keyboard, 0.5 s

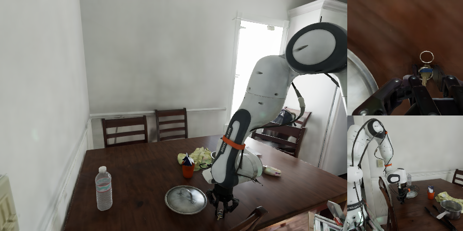R 220 569 617, -1 100 1, 86 1 -51, 24. Camera 582, 1 23 97, 100 -3 0

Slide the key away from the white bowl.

> d10 r29 w12 x24
